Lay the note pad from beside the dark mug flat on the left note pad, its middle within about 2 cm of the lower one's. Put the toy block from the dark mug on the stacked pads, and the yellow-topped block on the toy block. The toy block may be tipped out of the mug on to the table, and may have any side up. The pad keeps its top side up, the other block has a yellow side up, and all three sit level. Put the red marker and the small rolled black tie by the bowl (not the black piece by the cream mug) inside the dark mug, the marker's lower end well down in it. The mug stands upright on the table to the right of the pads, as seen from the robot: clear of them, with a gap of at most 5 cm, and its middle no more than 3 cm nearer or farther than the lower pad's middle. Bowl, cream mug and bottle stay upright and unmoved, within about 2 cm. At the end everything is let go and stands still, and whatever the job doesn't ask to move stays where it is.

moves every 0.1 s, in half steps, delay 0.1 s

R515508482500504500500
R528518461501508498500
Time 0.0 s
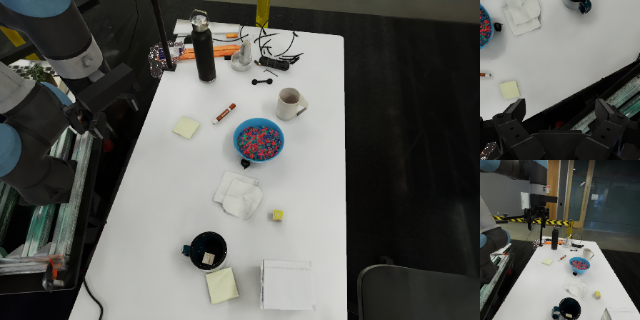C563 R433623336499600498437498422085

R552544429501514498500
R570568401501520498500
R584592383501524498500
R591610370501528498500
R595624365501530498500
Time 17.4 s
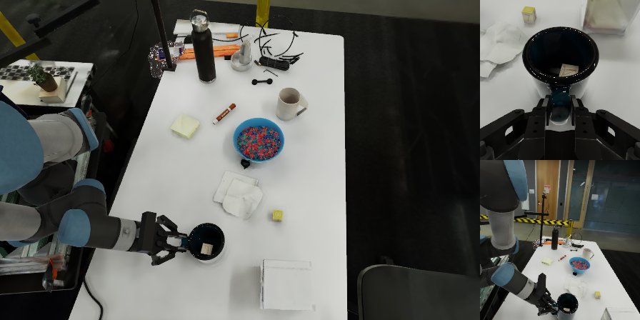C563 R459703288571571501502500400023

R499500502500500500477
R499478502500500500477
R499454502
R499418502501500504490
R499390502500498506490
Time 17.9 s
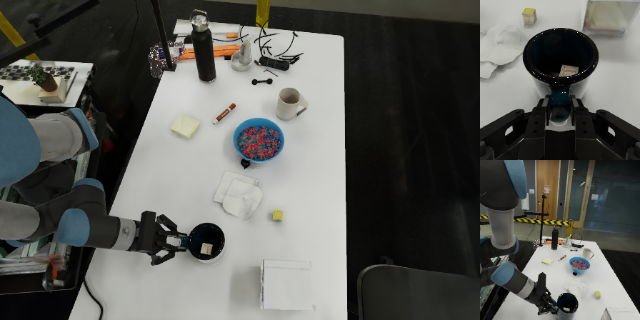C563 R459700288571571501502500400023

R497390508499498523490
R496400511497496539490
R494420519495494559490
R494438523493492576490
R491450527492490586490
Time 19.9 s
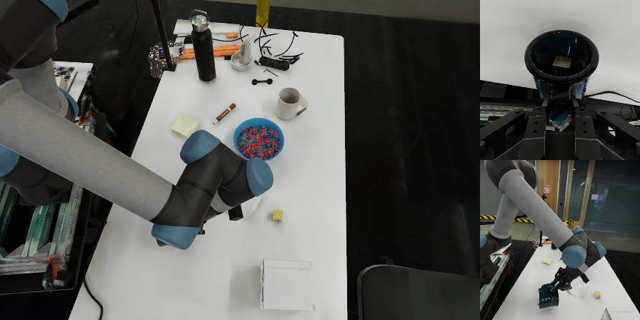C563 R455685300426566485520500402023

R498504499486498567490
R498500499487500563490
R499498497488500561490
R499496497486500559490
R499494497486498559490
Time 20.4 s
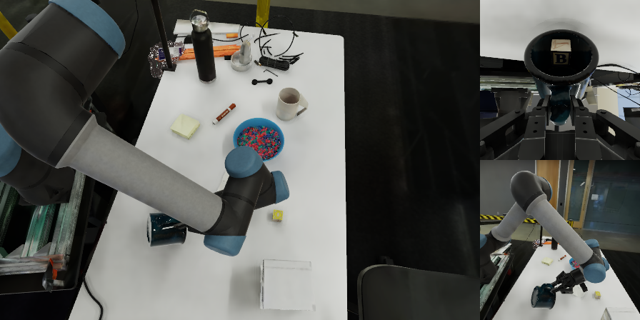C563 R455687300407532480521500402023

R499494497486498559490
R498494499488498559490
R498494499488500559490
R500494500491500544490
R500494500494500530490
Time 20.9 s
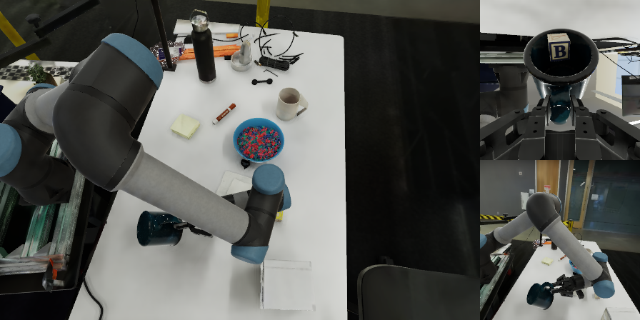C563 R455687300402505479521500402023

R501494498496500518490
R500494500499500510490
R500494500
R500494500
R500496500
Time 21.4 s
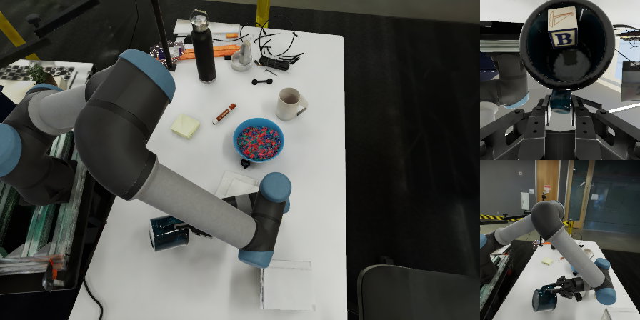C563 R455687300402494479521500402023

hold
hold
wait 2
R500492500499500502490
R500486500498500506490
R500470500497500514490
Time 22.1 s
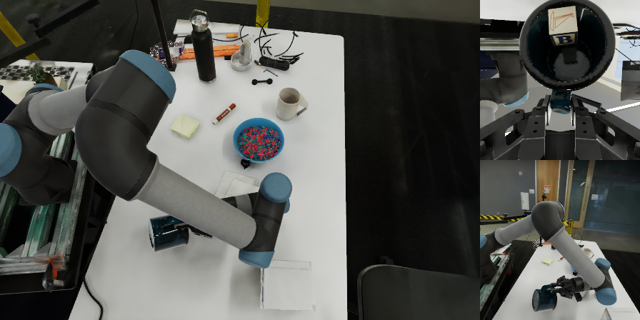C563 R455686300402493479521500402023

R500458500495500521490
R500444500493500532490
R500436500492500537490
R501448498493500532490
R501464498495500521490
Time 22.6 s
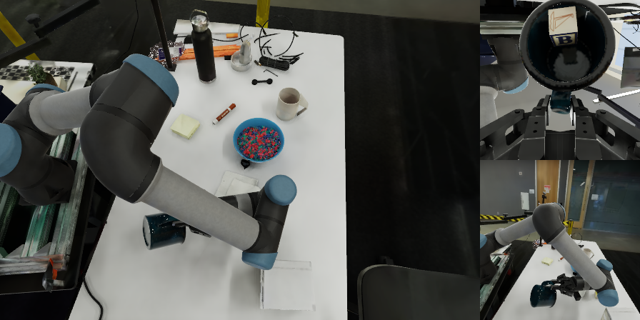C563 R455679300404482479521500402023

R501480498497500514490
R501490498497500508490
R501496498
hold
hold
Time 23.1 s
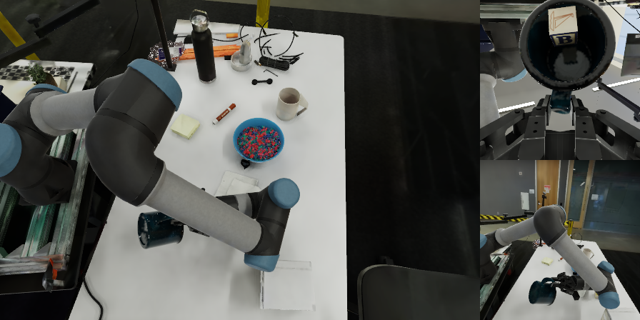C563 R455676300406474479522500402023

hold
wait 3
R500486500500500506490
R500472500498500512490
R500442500495500526490
R500418500492500535490
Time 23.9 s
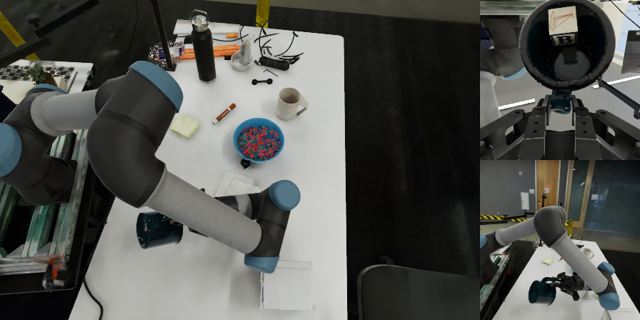C563 R455674300406471480521500402023

R500428500493500532490
R502448501494500523490
R502468501497500514490
R502484501498500506490
R500492500
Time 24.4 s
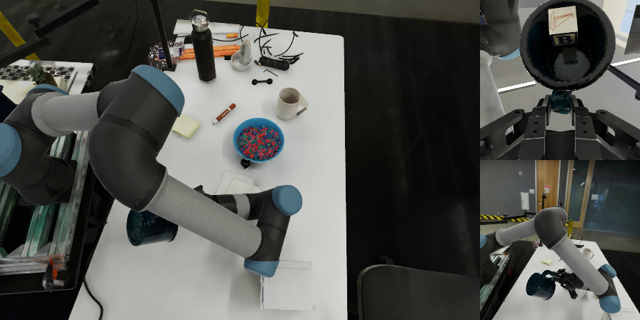C563 R455665300411458481521500402023

hold
hold
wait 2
R496506499503500486490
R494512498507500473490
R487520494511502449490
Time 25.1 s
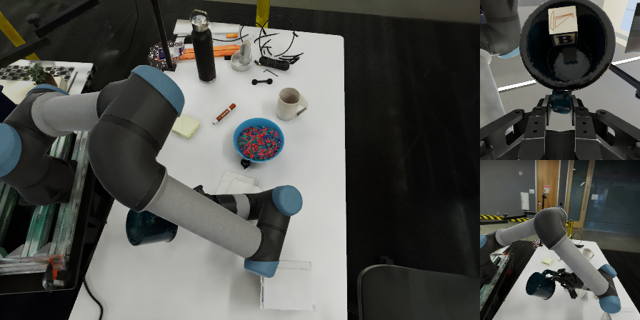C563 R455665300411460481521500402023

R482524492515502431490
R476526490518502415490
R473526487520502405490
R470528483520502399490
R467528480519504395490
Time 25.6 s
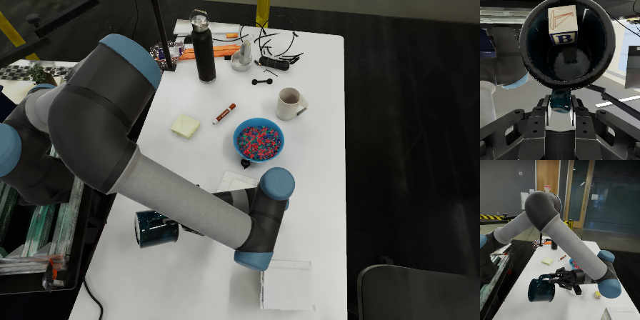C563 R451669299402494481519500402023

R465528478519504395490
R464526475518504392490
R466526476518504392490
R468524476516502391490
R473524480515502395490
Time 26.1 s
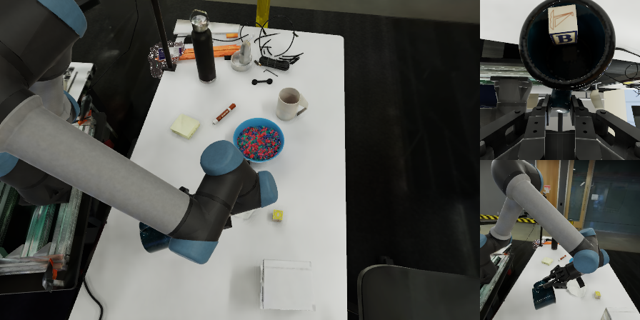C563 R446674296413548487516500401023

R477524481513502401490
R484522486511500417490
R487520487509500431490
R492516491504500463490
R496510494499500489490
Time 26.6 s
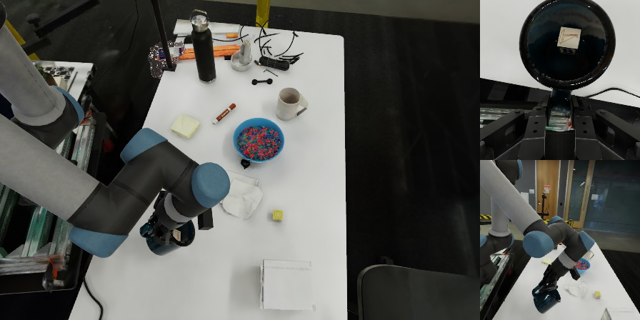C563 R442678294444583493514501401023

R498506495495500528490
R497502497491498558490
R497500497487498582490
R499498497484498598490
R499496496482496608490
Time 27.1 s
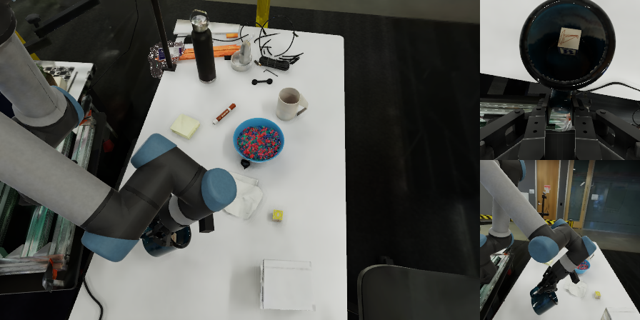C563 R440679293432573492513501401023

R501496496482496614490
R503494497481496618490
R505492498482496621490
R505492498483496617490
R507492498485496613490
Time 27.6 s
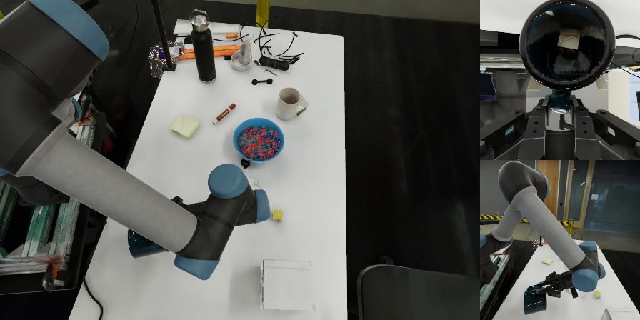C563 R439678293402514488513500401023

R508494496486496597490
R509494499489496581490
R507498498492496554490
R507500498495498534490
R504502499498498518490
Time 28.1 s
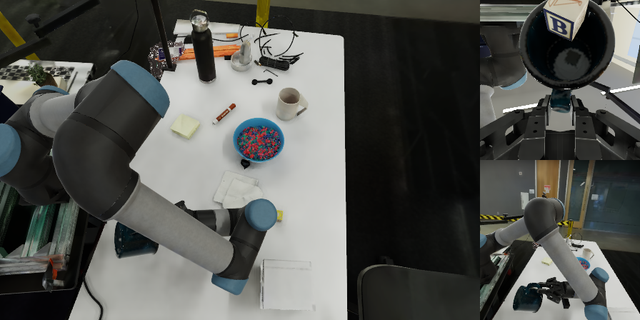C563 R440677293405473487514500401023

R503502499499498508490
hold
hold
hold
hold
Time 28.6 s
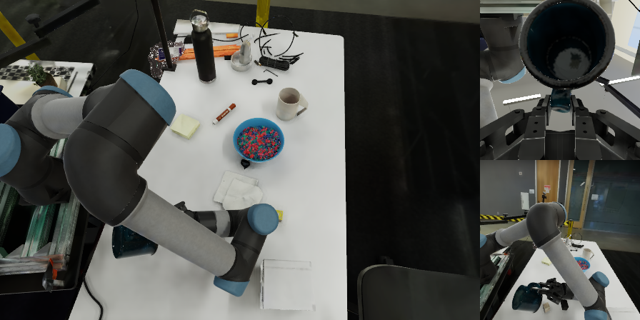C563 R440677293406468486515500401023

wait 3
R499498502502500494490
R499496502502498488490
R499490502506494475490
R501484504508490463490
R501482511514482446490
R502482518520476435490
R503486528527466427490
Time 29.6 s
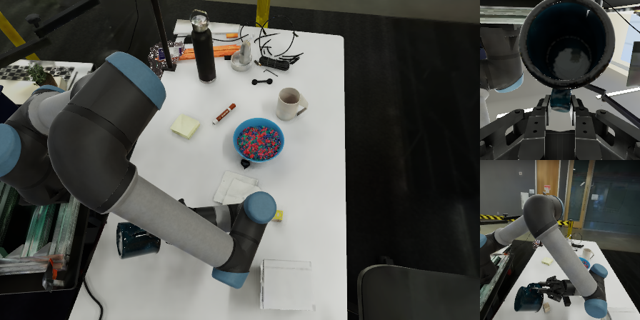C563 R440676293403485480520502402023

R505488535533460422490
R507492542537454422490
R509492547540452421490
R509494554544450422490
R510496556545448423490
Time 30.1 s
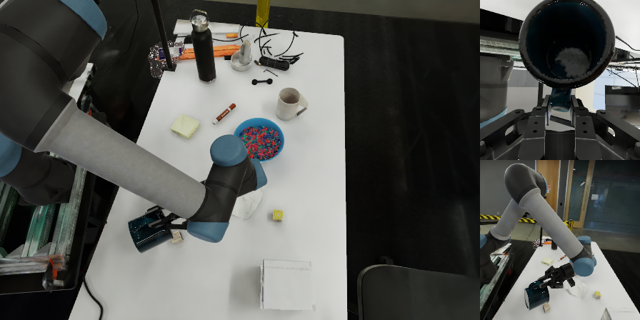C563 R441676299410525463539507408023

R511496561549448426490
R512498563550448426490
R512498570554448430490
R513500574557446433490
R513500579562446437490
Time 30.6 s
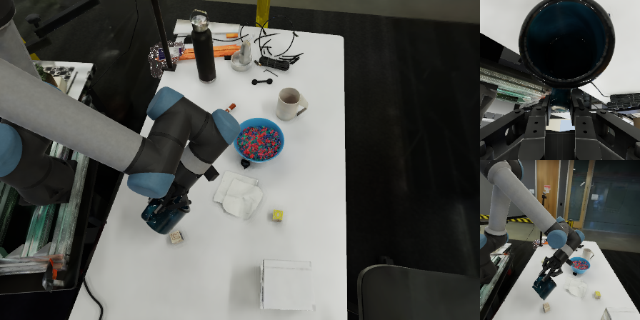C563 R442676308439566456565509424023

R514502583565444440490
R515506585567446445490
R515510587571446448490
R514518589574450451490
R515524592577452452490
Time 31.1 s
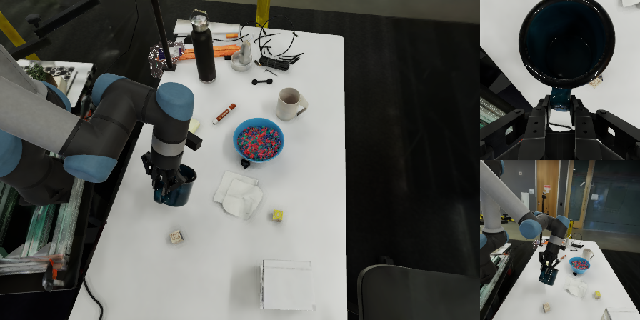C563 R444678322477594475587509451023

R515530594581456456490
R514536596584458459490
R513540593584462463490
R513544591586464466490
R512542582578470470490
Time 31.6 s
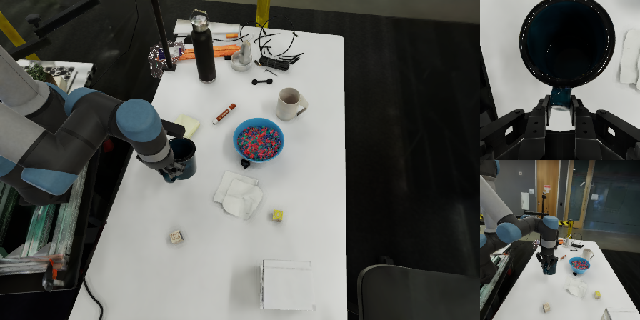C563 R446683335496599511596507473023

R511542573572476474490
R509534560558482480490
R507530547548486485490
R505522534535490491490
R504516525525494494490
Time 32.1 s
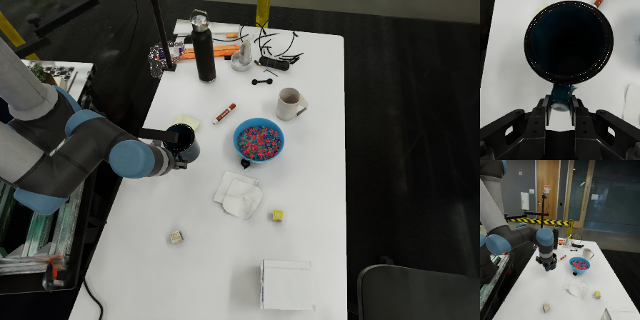C563 R447689346504589545599502488023

R501510515516496497490
R501506509510498497490
R501504504
hold
hold
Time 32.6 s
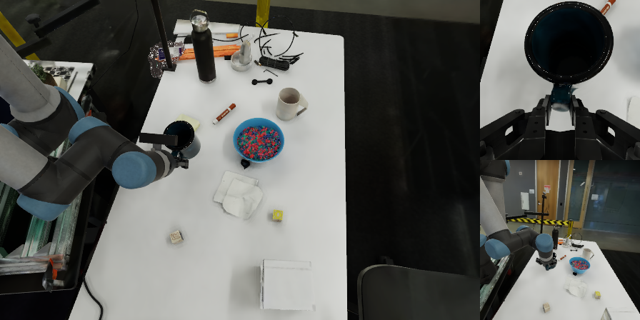C563 R447691349505585552600500491023

hold
hold
hold
hold
hold
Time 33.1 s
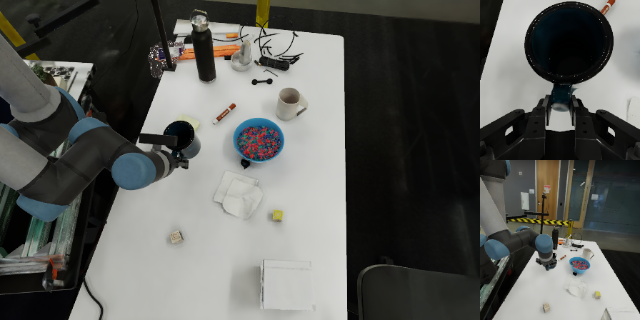C563 R447691349505585553600500490023

hold
R501506498497498503490
R499512497493494508490
R498530493485486514490
R497544490476478519490
R497556490476478521490
R499564491476478519490
R500558494483484513490
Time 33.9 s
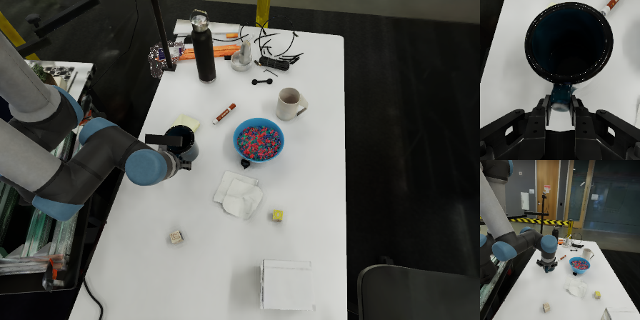C563 R447696347495589546600507497023

R501550496489490509490
R503534499492494504490
R503522499
R502512501497498501526
R502506501498500499526
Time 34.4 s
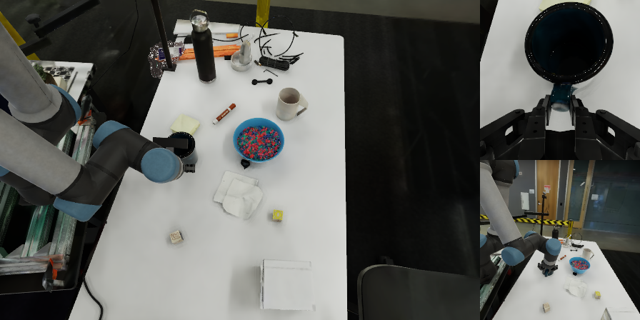C563 R447702347489591541599511502023

R502504501500500500526
R500502500500500500526
R499502502500500500524
R499500502499500502510
hold
